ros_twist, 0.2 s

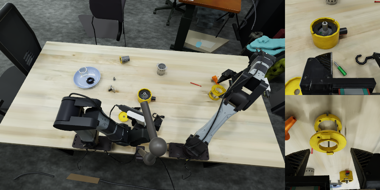R 354 -440 85, 2 35 -94, -100 7 1, 92. L 176 -27 66, 89 -31 -35, -33 -94 1, 93. Camera -170 -8 846, 50 3 -87, 9 -100 2

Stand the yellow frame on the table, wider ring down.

right_twist: {linear: {x: -0.003, y: 0.003, z: -0.034}, angular: {x: -0.02, y: -0.02, z: 0.00}}
right_gripper: {position: 0.093}
left_twist: {linear: {x: 0.000, y: 0.000, z: 0.000}, angular: {x: 0.00, y: 0.00, z: 0.00}}
left_gripper: {position: 0.093}
